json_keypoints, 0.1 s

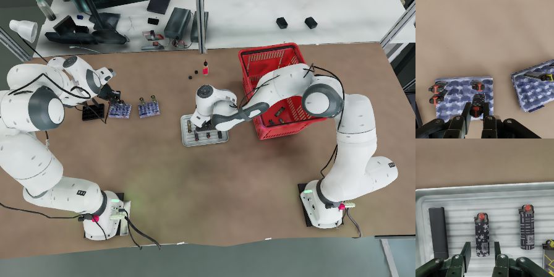R 391 4 29, 0 0 -100, -7 100 0, 36. L 551 497 100, 8 -19 -98, -12 -98 18, 20. Camera -175 15 1166, 41 -1 -91, -5 -100 -1
{"right": {"points": [391.3, 4.6, 148.8, 393.1, -23.4, 28.8, 389.2, 32.3, 28.8]}, "left": {"points": [541.5, 520.0, 217.4, 548.3, 478.1, 103.4, 552.9, 516.8, 96.3]}}

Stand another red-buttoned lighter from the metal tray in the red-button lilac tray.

{"right": {"points": [391.6, 3.0, 137.7, 393.4, -24.7, 17.7, 389.9, 31.5, 17.8]}, "left": {"points": [545.4, 516.7, 205.5, 553.2, 484.8, 89.6, 555.5, 504.4, 86.1]}}
